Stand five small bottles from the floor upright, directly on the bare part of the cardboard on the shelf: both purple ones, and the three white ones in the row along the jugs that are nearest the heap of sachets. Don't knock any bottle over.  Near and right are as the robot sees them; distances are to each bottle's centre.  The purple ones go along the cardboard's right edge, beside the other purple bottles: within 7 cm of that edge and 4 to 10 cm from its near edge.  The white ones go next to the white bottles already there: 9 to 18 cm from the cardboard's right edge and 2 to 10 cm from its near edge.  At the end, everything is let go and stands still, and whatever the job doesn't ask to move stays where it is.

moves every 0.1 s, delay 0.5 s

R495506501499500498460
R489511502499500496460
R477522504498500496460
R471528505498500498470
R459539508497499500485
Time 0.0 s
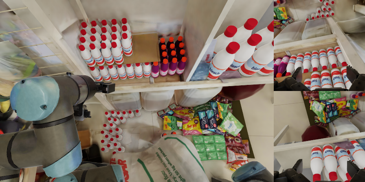C569 R637609284503588547401496514088 L453634308506588547401499513088

R453545509497499501494
R447551510496499501500
R447552510496499501500
R447552510496499500500
R447552510496499500500
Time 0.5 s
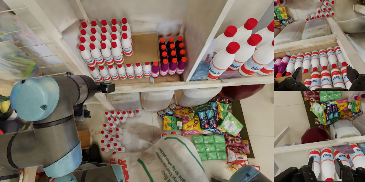C569 R629617285507589544401500514043 L453634308506588547401499513088

R447552510496500500500
R447552510496500501500
R447552509496499501500
R447552509496499501500
R447553510496499501500
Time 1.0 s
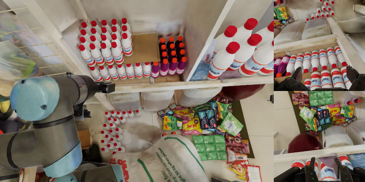C569 R606640290505592539401500513040 L453634308506588547401499513088

R447553510497500500500
R448553509497499500500
R447552509496499500500
R448552510496499501500
R447551511496499501500
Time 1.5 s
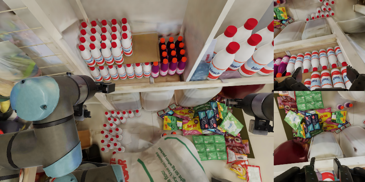C569 R581664294504594534401500512040 L453634308506588547401499513088

R447552510497499500500
R447551511497499500500
R447552511497500500500
R448552511497500501500
R447553510497499500500
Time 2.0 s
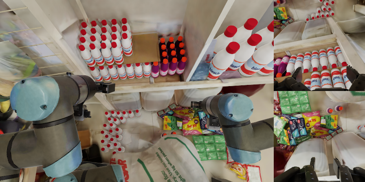C569 R558688299503596528401500510040 L453634308506588547401499513088

R448552511497499500500
R448553511
R449554511499499501500
R450555510
R450555511499498500500
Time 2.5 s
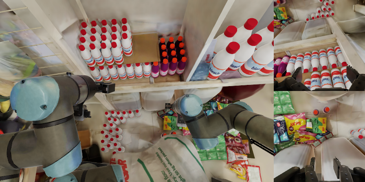C569 R531714304502597523400500509040 L453634308506588547401499513088

R451555511
R451556510501498500500
R452557510
R452557510502498500500
R457552510502499500500
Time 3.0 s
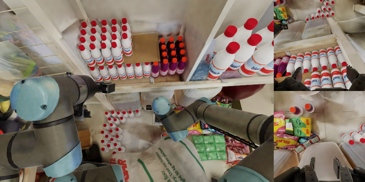C569 R510736309502598521400500508040 L453634308506588547401499513088

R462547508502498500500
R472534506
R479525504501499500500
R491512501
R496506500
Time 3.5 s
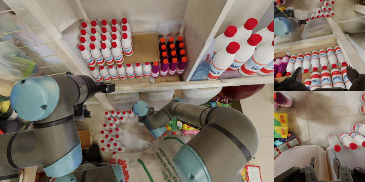C569 R488762314501597522400500505040 L453634308506588547401499513088

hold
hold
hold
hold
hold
